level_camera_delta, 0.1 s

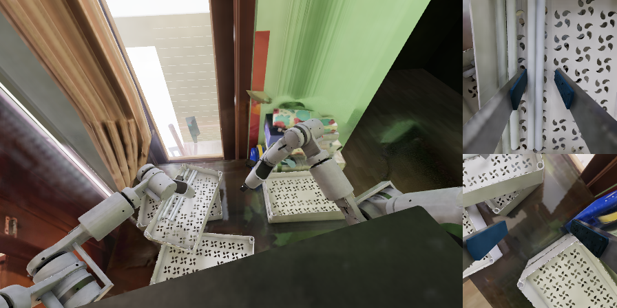R 56 678 444, -32 93 20, 53 0 85, 94. L -227 772 434, 10 95 31, 96 -1 -28, 40. Base. Head -16 52. Camera 853, -2 76 65, 100 3 0

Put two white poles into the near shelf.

R500500500500500500500 L494507502498500502499 B500500500 E500500
